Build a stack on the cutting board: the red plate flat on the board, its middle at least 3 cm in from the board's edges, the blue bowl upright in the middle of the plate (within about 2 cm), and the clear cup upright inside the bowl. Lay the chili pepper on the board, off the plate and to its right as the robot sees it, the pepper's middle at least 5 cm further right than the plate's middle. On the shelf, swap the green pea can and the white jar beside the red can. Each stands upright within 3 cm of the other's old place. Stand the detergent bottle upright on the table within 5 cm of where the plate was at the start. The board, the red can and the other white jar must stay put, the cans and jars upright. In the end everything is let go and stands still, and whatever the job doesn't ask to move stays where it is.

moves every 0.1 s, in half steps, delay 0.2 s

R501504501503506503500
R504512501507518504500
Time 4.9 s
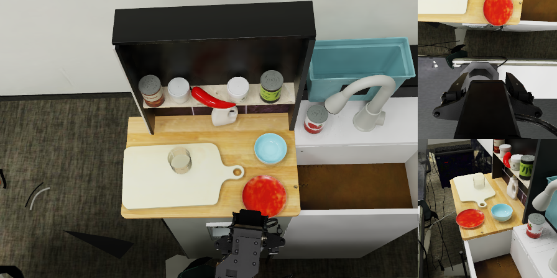C567 R504679279504600508400505497056

R504520504513530503495
R507530504513540501495
R507532504511540502493
R509534505511538502500
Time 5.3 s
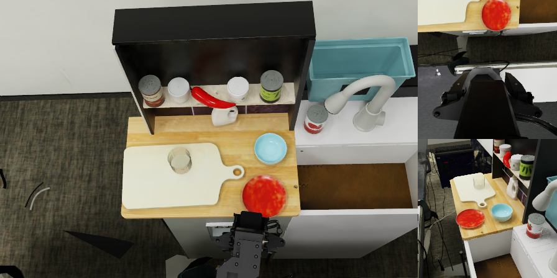C567 R504681281503599514400502508053

R509534505514540502494
R510534504513542503500
R512532505513540503495
R513532503513542503500
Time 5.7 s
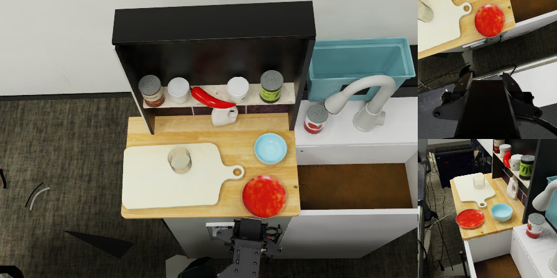C567 R504687283504597523405496532045

R513532503513542503494
R514534505514540505500
R513534503513538506495
R513532503513540506500
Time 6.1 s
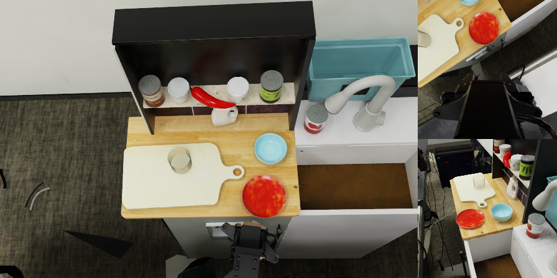C567 R505693286506595532417487555039

R512532505515540508494
R512534505515538508495
R512534505515536510494
R512532505515536510500
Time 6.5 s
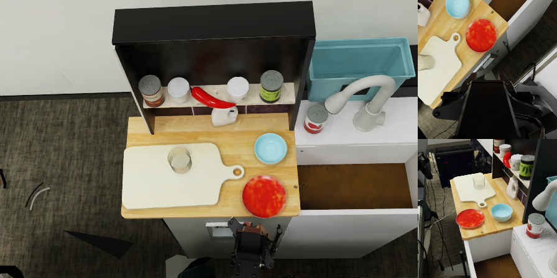C567 R506699288508591540435474572032

R512534505515538513495
R509536505514536515500
R510536504512538516495
R507538504512536516500
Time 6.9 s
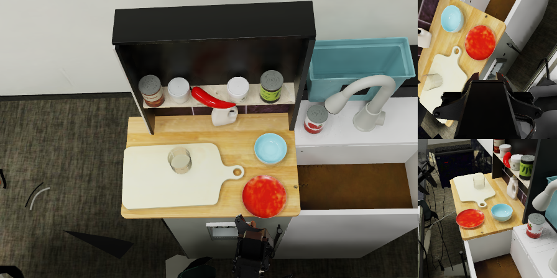C567 R507706290510587548455461580025

R509538505512536516494
R510540504511534518500
R510542504511534518494
R510542504511536521500
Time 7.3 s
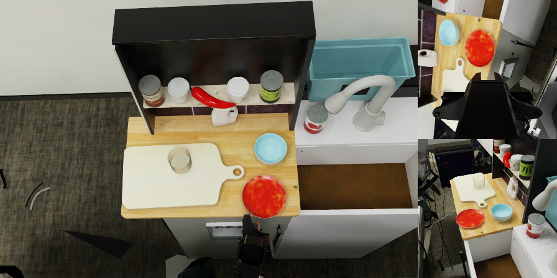C567 R508712292511582556479447582019

R510546504511532518495
R510548506511534521500
R507548507504522514500
R509542505499512507500
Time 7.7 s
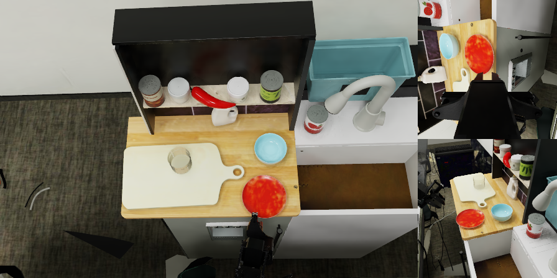C567 R509719295512576563504436577012

R507536504496506504500
R506530502495506503500
R507524501496508504500
R506518502497506503500
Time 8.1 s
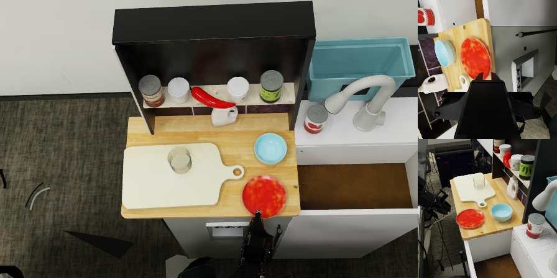C567 R510725299512575565513434574011

R504514504
R506512505
R506510508
R504508504
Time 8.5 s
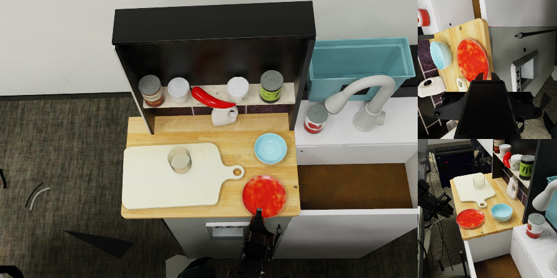C567 R510728300513576564513435575011

R503506500
hold
R504500501
hold
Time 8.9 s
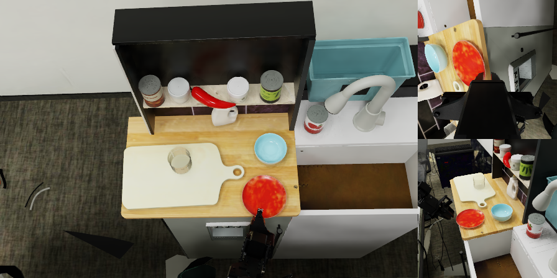C567 R510730300513577562516437576011

R504500498
hold
hold
R506504508
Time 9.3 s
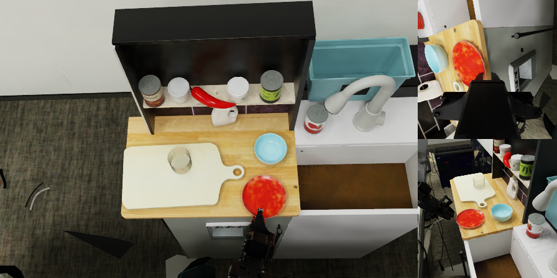C567 R511730300513577562516437576011

R511508518501500499500
R511514518
R511514515
R508512512
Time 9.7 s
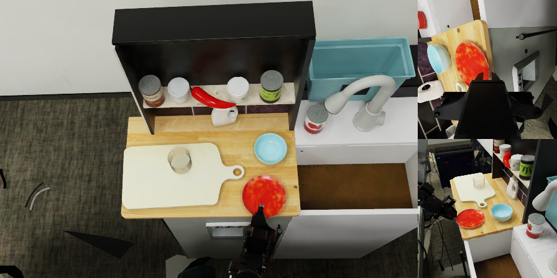C567 R511731303513576563515435575011

R505510512
R505506507500500500488
R501504501500500500488
R501502499499500499495
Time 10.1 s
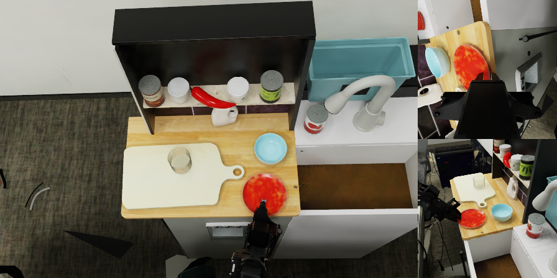C567 R512733306513576563515436575009

R501502499499502499495
R501502499500502500495
R498490496
R498478493
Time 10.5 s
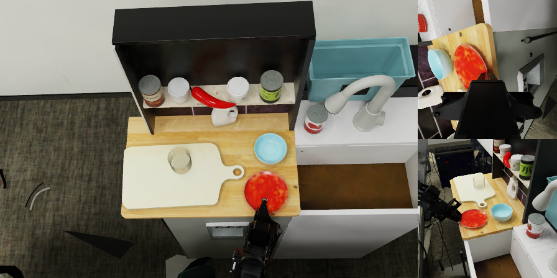C567 R513732306514576564516435574005

R498464496
R500456503
R502468507506500500496
R500484506
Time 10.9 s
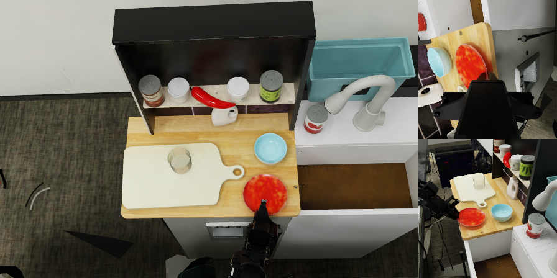C567 R512730304513578561516437576005

R499494501
R500496500
R500496503
R500496503
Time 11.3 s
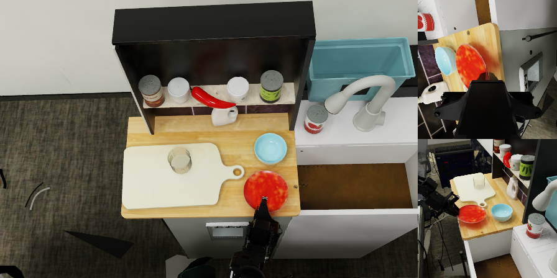C567 R513727305514577562515436575005

R500496503
hold
hold
hold
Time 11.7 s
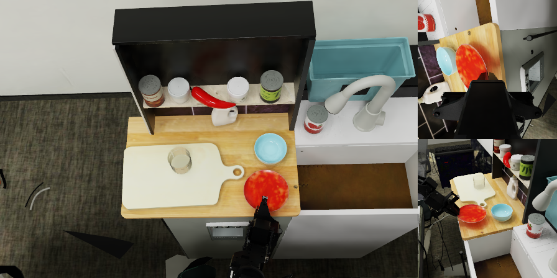C567 R513726305514576563516436575005

R489486501500494500496
R478472504500488500496
R457462510503478500496
R437462514503466500496
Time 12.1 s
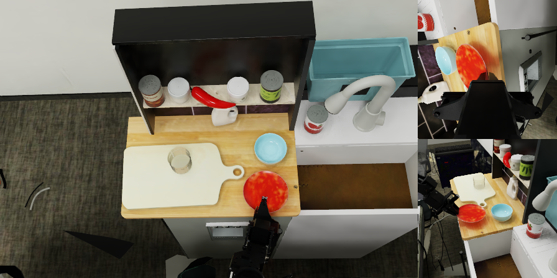C567 R512725305513577562516437576005

R448474510504472498496
R447478509503472500496
R434478508499464499496
R447482509501472499496
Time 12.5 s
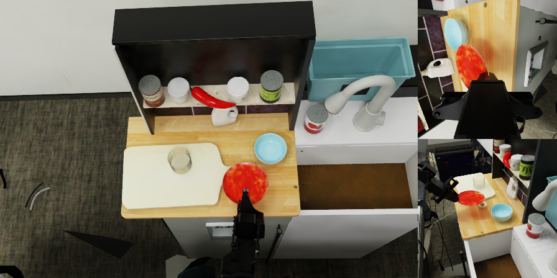C567 R502719307501577564502436577005

R445484507500474500496
R435482507499468499496
R445484507501472499496
R444488506499474499496
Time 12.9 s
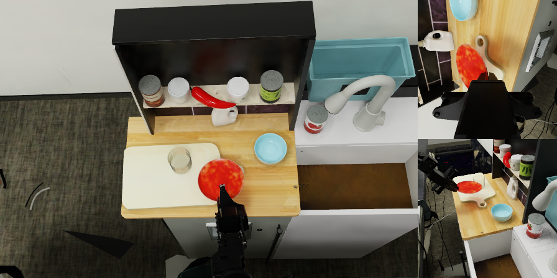C567 R491715309489577563488436576005

R435486507496470499496
R438486506497470497496
R435488507499474499496
R428488508499474499496
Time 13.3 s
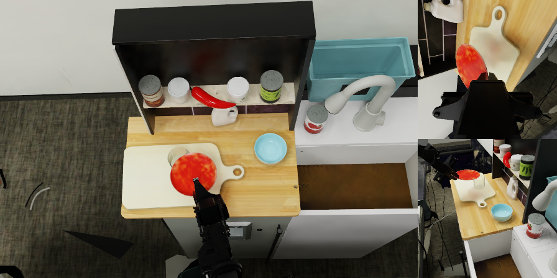C567 R480710311478576561474435572005

R424488507499470499496
R453496501499480499496
R458520503499484499496
R445540505499482499496
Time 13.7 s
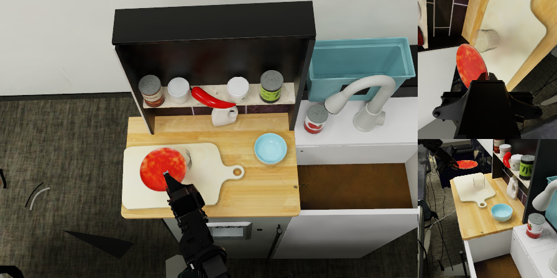C567 R467706313467576557463435566005

R442542505497482497496
R463556499497488497496
R481564497500492497496
R493564493496496496496
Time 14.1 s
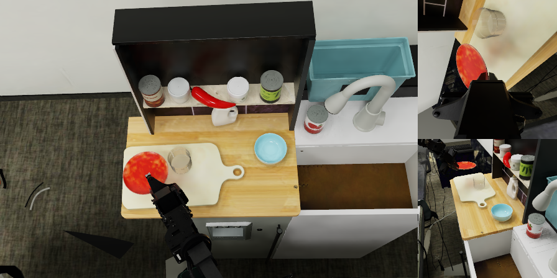C567 R458712314462576553456435562005

R497552492496496496496
R498542493
R501538493
R502536491496498496496
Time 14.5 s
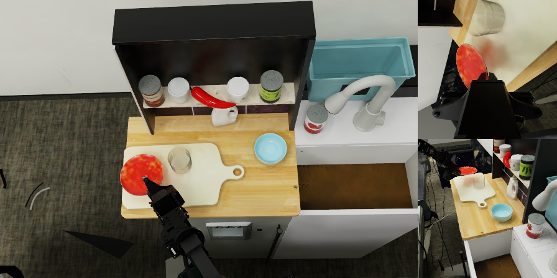C567 R456720315461575553456434560005

R501530493
R501526493
R501524493
R500522494
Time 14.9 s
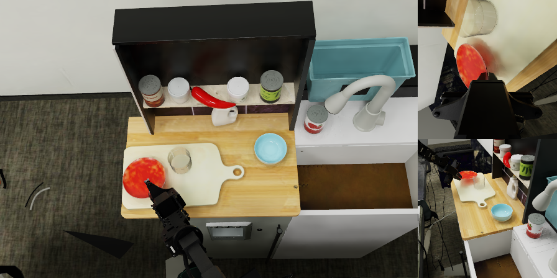C567 R456725315461575553455434561004

R500522494
R501522493
R501516493
R499512492
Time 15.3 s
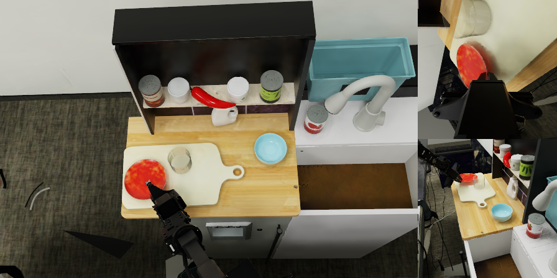C567 R456728315461576553455435561004

R500508494
R500508494
R498506493
R500506494
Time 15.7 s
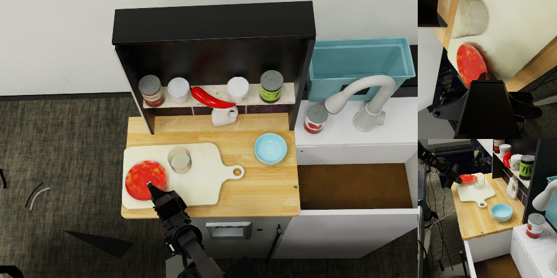C567 R456729315461576552455435561004

R498504496
R501504496
R501504496
hold
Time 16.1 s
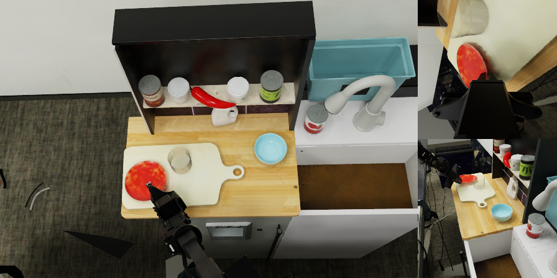C567 R456729315461576553455435561004

hold
R499502499500498500514
R500502500500500500509
R501502499500498500505
R500496503
R500496503
hold
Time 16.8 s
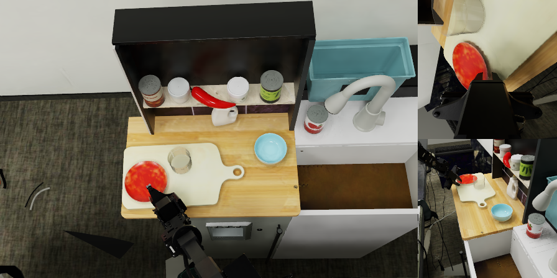C567 R456730314461577551454436561013

R510484495501502501500
R519470485
R537456495500512497500
R554450508494520495500
